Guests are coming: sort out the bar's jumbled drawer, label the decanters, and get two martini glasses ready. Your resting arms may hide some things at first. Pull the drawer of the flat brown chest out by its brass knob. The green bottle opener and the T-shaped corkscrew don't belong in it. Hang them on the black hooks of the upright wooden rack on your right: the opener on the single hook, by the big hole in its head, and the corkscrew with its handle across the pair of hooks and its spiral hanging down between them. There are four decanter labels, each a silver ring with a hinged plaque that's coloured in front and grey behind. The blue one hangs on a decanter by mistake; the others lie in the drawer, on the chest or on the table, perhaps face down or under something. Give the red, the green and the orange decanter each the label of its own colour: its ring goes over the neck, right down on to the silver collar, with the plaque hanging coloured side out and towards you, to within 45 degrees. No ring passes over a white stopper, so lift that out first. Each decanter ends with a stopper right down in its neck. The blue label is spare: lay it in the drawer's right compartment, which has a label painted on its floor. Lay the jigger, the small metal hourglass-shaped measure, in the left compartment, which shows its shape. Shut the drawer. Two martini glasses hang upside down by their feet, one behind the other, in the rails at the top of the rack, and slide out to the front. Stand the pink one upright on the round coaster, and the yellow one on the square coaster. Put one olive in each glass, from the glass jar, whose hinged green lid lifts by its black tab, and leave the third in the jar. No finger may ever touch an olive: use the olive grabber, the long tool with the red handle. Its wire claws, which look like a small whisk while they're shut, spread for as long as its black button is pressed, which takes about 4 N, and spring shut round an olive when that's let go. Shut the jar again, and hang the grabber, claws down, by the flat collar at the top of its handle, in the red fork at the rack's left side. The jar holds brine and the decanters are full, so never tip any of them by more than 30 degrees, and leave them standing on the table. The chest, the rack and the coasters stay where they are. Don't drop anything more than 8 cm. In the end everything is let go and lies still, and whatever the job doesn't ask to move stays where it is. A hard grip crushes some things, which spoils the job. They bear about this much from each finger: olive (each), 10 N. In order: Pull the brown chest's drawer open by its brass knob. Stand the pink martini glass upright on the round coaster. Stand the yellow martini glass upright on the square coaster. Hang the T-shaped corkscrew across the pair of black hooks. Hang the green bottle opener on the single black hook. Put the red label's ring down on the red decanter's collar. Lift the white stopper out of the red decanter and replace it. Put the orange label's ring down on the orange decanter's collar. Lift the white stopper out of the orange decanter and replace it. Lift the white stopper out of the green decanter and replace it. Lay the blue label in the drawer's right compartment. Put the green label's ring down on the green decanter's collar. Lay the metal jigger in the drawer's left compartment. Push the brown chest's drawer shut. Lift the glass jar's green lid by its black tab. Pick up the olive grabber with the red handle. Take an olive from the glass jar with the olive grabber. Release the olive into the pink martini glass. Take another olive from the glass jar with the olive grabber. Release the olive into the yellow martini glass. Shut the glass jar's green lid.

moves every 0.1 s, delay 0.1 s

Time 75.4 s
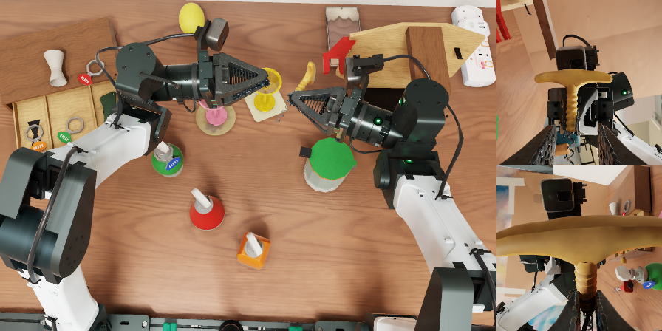C571 R518654335409509539515598514010 L507650341600495504496402480030

R526507515521513477490 L455510512503473506500
R527509516521513476490 L455512514504473509500
R528510516520513475490 L455513514504473511500
R528512516518514475490 L455513514505474514515
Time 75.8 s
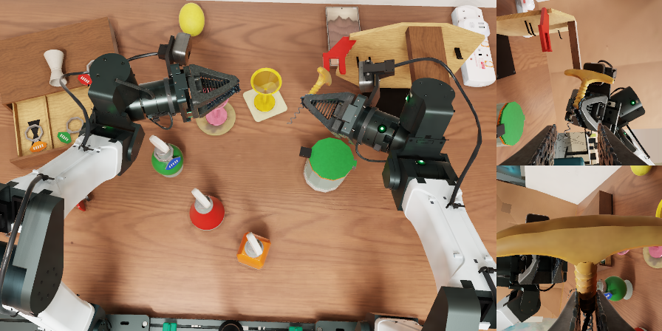C571 R524660338417522551537590521010 L495656343597505525508401488030

R529513516517514475490 L455513513505475516515
R529516514514515476490 L455513513505477519507
R530522511511515476490 L454514513504478521500
R530528509509515476490 L454515513504480522500
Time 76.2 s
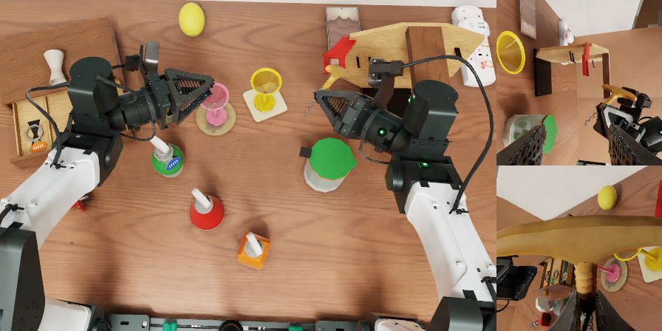C571 R531663342430531564559575529010 L484662345587522544526404497045

R529530508508515476490 L454513514504481523500
R529529508508515476490 L454511515503483525500
R530528508508515476490 L454506517503485526500
R529528507508515476490 L454500519504488526500
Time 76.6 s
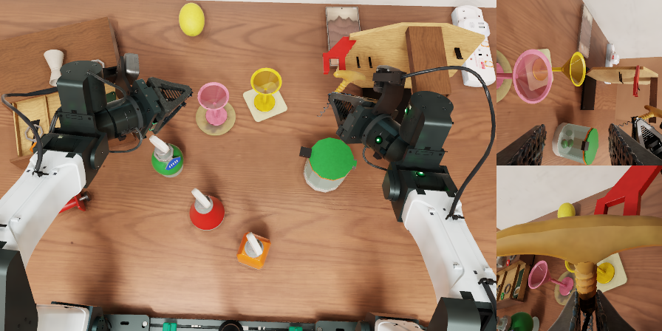C571 R539670345448538576578557525010 L472672346571545554548413511045

R527529506507515476490 L454499519504489527500
R527532505505515477490 L454501517502491527500
R528535505504516477490 L454506517499492528500
R529538504503516477490 L453510517496494528500
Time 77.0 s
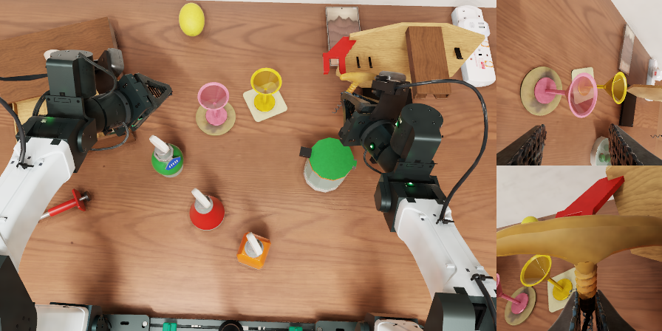C571 R546674348467538587591536519010 L462675348553563556566428519045

R529540503502516477490 L453516517494495528500
R529538503501516478490 L452518515493497527500
R529537503501516478490 L453517514492498527500
R523531506499513483490 L453516514490500527500
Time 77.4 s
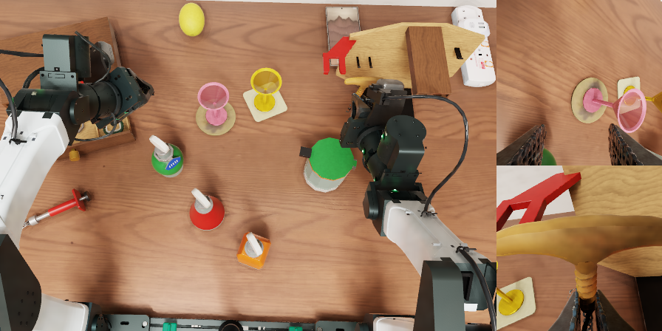C571 R552681351487535593599515508010 L451680351535580549581448527045

R518526508497510487490 L453515513489501526500
R512518512496506492490 L453516513489503525500
R507508518498504495490 L453516512488503525500
R504500517500502497490 L454516511487505524500
